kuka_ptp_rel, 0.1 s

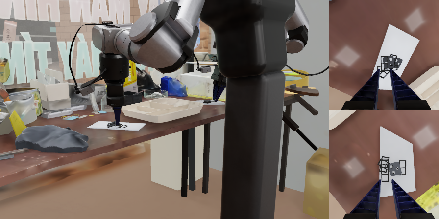R joints 4 -47 6 -122 -50 82 -119, 259 -286 25, 18 24 -95, 81 -59 0, 27. L joints 2 41 -3 -120 44 87 18, 280 282 26, 21 -12 -97, 75 -61 24, 26. Camera -508 952 285, 64 -74 -21, -76 -65 0

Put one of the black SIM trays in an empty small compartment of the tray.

R: PTP_REL {A1 0.00, A2 0.04, A3 0.12, A4 -0.01, A5 0.33, A6 -0.01, A7 0.03}
R: GRIP(10.0)
L: PTP_REL {A1 -0.24, A2 0.14, A3 -0.07, A4 0.36, A5 0.41, A6 0.07, A7 0.33}
L: GRIP(8.6)
